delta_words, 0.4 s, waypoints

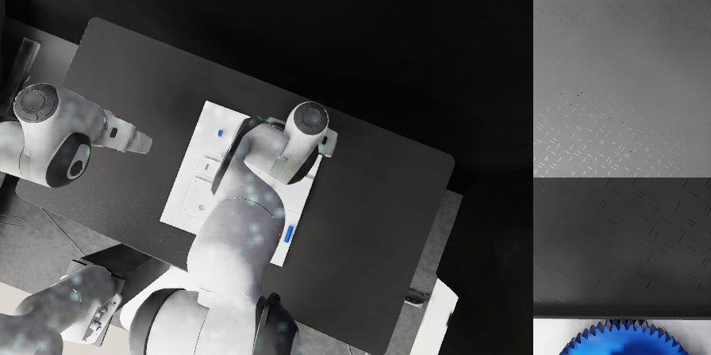R 85 879 145, 0 100 0, 94 1 -35, 32. L -374 768 141, 0 100 -1, 94 -1 -35, 28. Camera 910, 0 100 5, 100 0 0

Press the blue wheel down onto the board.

R left 6 up 5 near 1 tipaway 0 close 32 L right 0 open 2
